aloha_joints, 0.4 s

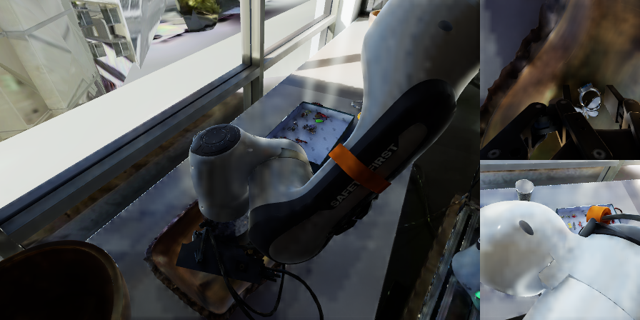R joints 43 22 0 -121 -2 142 105, 421 390 29, -1 -2 -100, 87 49 -2, 40. Camera 203 568 574, 54 -53 -66, -72 -69 -4
[0.746, 0.380, -0.001, -2.116, -0.042, 2.483, 1.827, 0.45]

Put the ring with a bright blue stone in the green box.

[0.746, 0.385, 0.000, -2.129, -0.040, 2.519, 1.831, 0.45]
